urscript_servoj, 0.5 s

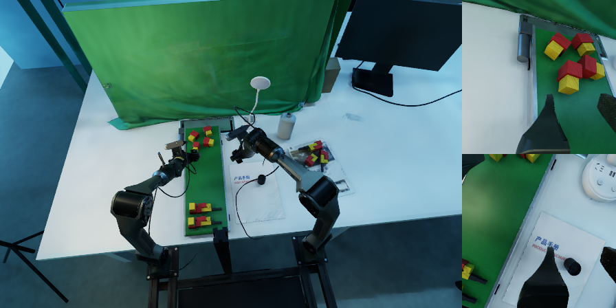R joints 37 101 -91 -7 65 12, 349 -67 182, 31 10 -94, 43 -90 5, 60. L joints -20 97 -50 -21 -5 0, 432 177 96, 74 -20 -64, -1 -96 29, 57. Camera -173 15 1040, 53 -3 -85, -8 -100 -2
servoj([0.6489, 1.7579, -1.5804, -0.1154, 1.1427, 0.2038]) # right
rq_move(101) # right
servoj([-0.3470, 1.6999, -0.8778, -0.3680, -0.0876, 0.0050]) # left
rq_move(109) # left

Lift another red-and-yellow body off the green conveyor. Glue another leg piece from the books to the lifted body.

servoj([0.3235, 1.7556, -1.5970, -0.3218, 1.1478, 0.8485]) # right
servoj([-0.4047, 1.8192, -0.9172, -0.3737, -0.3512, 0.3273]) # left
rq_move(107) # left
